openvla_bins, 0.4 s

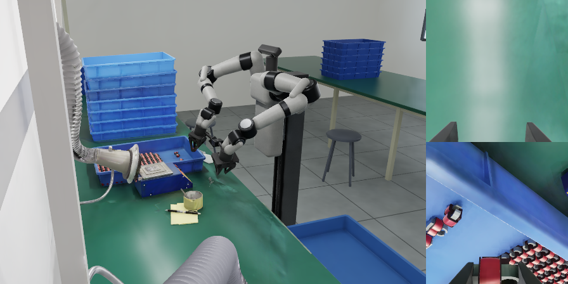R -93 33 1900, -29 83 48, -47 31 -83, 22. L 36 127 1628, -17 72 67, 92 -13 37, 34. Camera 818, 0 -94 -34

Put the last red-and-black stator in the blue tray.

93 86 198 127 166 142 31 128 128 128 128 128 128 102
